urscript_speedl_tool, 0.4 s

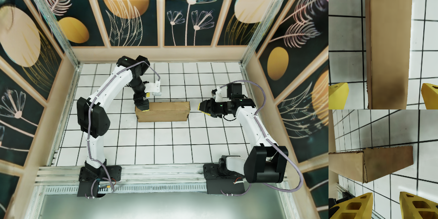R 193 780 438, -67 67 31, 71 70 0, 29. L -76 762 470, 32 94 -14, 3 -16 -99, 79. Camera 951, 1 87 49, 100 -1 0

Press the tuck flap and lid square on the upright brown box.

speedl(in_tool([0.000, 0.000, 0.000, 0.00, 0.00, 0.00]), a=5) # right
rq_move(173) # right
speedl(in_tool([-0.001, 0.000, 0.001, 0.00, 0.01, 0.01]), a=5) # left
rq_move(37) # left
